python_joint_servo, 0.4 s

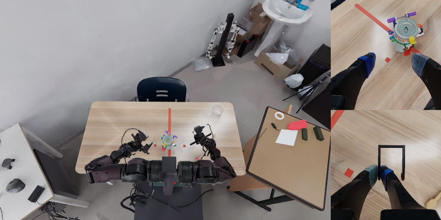R joints 8 43 -27 85 39 11 -22, 336 -183 95, 60 32 -74, 49 -87 2, 3. L joints -1 -79 35 117 -52 -8 6, 253 133 209, 56 -60 -58, -74 -67 -2, 53. Camera -195 22 1337, 51 1 -86, 2 -100 0
right.servo_j([0.144, 0.753, -0.480, 1.481, 0.676, 0.191, -0.385])
right.gripper.move(0.003)
left.servo_j([-0.016, -1.380, 0.604, 2.047, -0.914, -0.144, 0.096])
left.gripper.move(0.053)

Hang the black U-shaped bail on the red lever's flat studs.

right.servo_j([0.024, 0.868, -0.486, 1.634, 0.567, 0.303, -0.149])
right.gripper.move(0.000)
left.servo_j([-0.029, -1.274, 0.635, 1.899, -0.629, -0.348, -0.200])
